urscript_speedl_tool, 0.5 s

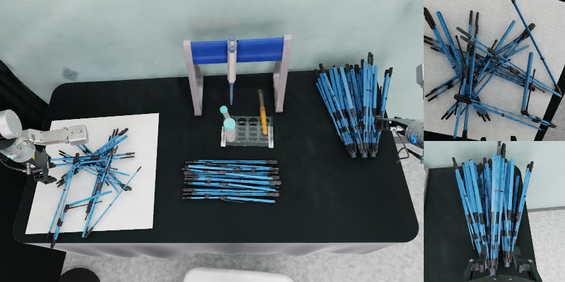R 398 694 366, 4 77 64, 100 2 -9, 40. L -520 726 265, -10 99 -3, 29 1 -96, 37. Camera 876, -8 90 42, 100 9 0

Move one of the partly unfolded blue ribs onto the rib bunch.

speedl(in_tool([0.000, 0.000, 0.000, 0.00, 0.00, 0.00]), a=5) # right
rq_move(111) # right
speedl(in_tool([-0.013, 0.014, 0.010, 0.02, 0.06, -0.13]), a=5) # left
rq_move(117) # left
